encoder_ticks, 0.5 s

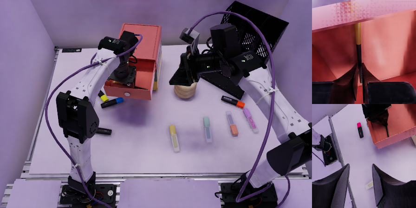R joints 25 88 96 -41 -48 -1, 297 -25 330, 19 90 -38, 85 -35 -39, 39. L joints -23 116 116 -81 -10 -95, 390 139 171, 21 10 -97, 94 -29 18, 6. Camera -184 20 942, 53 2 -85, -1 -100 -3
2331,3054,3135,1585,1507,2035,39,1791,3364,3373,1124,1936,968,6

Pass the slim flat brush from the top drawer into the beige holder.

2328,3057,3136,1582,1493,2031,39,1791,3371,3409,1073,1942,968,0
